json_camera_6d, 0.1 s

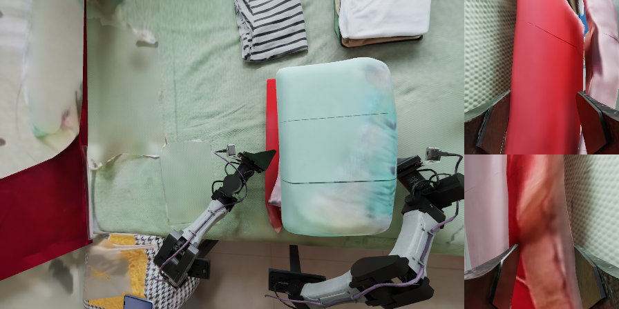R 488 9 699, -44 -81 38, 59 6 81, 62. L 136 -8 771, 56 -82 10, 13 -3 -99, 75. Camera 855, -26 -4 -97
{"right": {"position": [0.488, 0.009, 0.699], "rotation": [0.679, -0.580, -0.450, 0.586, 0.059, 0.808], "gripper": 0.062}, "left": {"position": [0.136, -0.008, 0.771], "rotation": [-0.819, -0.567, -0.093, 0.134, -0.031, -0.991], "gripper": 0.075}}

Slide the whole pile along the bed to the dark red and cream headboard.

{"right": {"position": [0.382, -0.002, 0.699], "rotation": [0.616, -0.662, -0.428, 0.560, -0.015, 0.828], "gripper": 0.056}, "left": {"position": [0.097, 0.003, 0.718], "rotation": [-0.796, -0.599, -0.088, 0.063, 0.062, -0.996], "gripper": 0.073}}
